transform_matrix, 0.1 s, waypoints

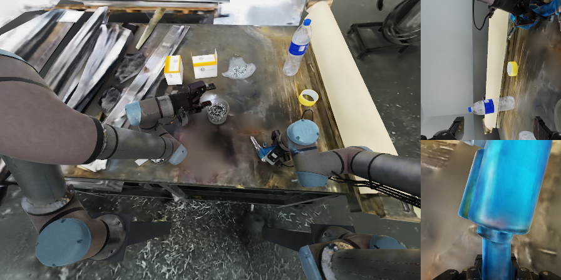R 390 -253 36, 24 -8 -97, -93 -32 -21, 36. L 524 44 240, 47 -87 -17, -5 17 -98, 88. Camera 71 23 760, 44 4 -90, 5 -100 -2
right matrix: 0.291 -0.925 0.244 0.390 -0.945 -0.318 -0.078 -0.253 0.150 -0.208 -0.967 0.036; gripper: 0.036
left matrix: -0.884 -0.049 0.465 0.524 -0.467 0.168 -0.868 0.044 -0.036 -0.985 -0.172 0.240; gripper: 0.088

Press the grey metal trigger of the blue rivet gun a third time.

right matrix: 0.288 -0.925 0.249 0.390 -0.945 -0.316 -0.080 -0.253 0.152 -0.213 -0.965 0.029; gripper: 0.000
left matrix: -0.884 -0.046 0.466 0.524 -0.467 0.165 -0.869 0.044 -0.037 -0.985 -0.167 0.240
